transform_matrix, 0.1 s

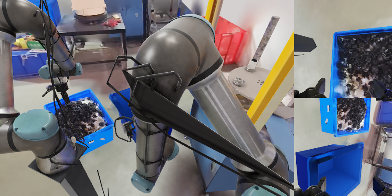R 338 147 577, 61 47 -64, 38 54 76, 87. L 367 685 432, -25 -25 -94, 49 80 -34, 88. Camera -193 -134 1236, 69 29 -66, 38 -92 0
right matrix: -0.702 0.376 0.605 0.338 0.697 0.537 0.475 0.147 -0.146 0.755 -0.639 0.577; gripper: 0.087
left matrix: -0.833 0.495 -0.246 0.367 0.548 0.799 -0.247 0.685 0.074 -0.341 -0.937 0.432; gripper: 0.088

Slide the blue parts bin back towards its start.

right matrix: -0.702 0.375 0.605 0.338 0.697 0.536 0.476 0.145 -0.146 0.756 -0.638 0.578
left matrix: -0.823 0.504 -0.260 0.356 0.559 0.801 -0.215 0.673 0.100 -0.323 -0.941 0.414; gripper: 0.087
